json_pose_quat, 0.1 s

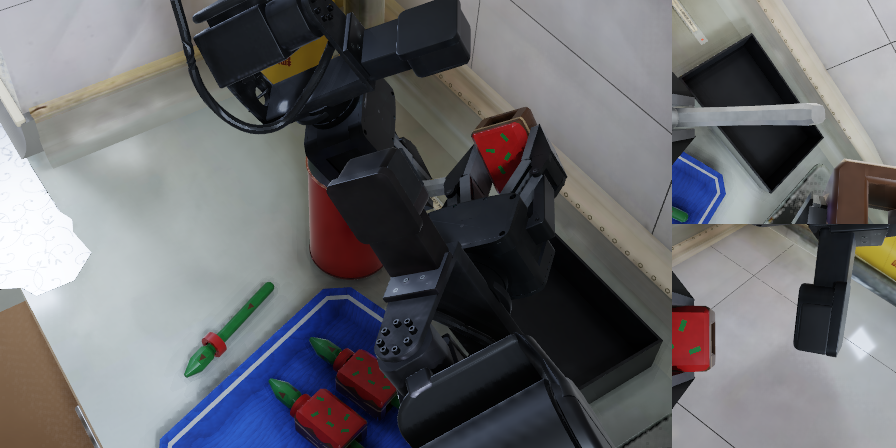R 471 -44 309, 77 63 -2, 53 -62 58, 42. L 449 41 206, 48 -28 -83, -59 -80 -7, 16. Camera 90 -409 829, 35 55 -76, 85 -53 0
{"right": {"position": [0.471, -0.044, 0.309], "rotation": [0.022, -0.569, -0.434, -0.698], "gripper": 0.042}, "left": {"position": [0.449, 0.041, 0.206], "rotation": [0.056, 0.906, -0.311, 0.283], "gripper": 0.016}}

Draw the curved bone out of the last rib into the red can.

{"right": {"position": [0.446, -0.047, 0.284], "rotation": [-0.026, -0.498, -0.509, -0.701], "gripper": 0.000}, "left": {"position": [0.462, 0.064, 0.201], "rotation": [-0.004, 0.902, -0.256, 0.347], "gripper": 0.000}}
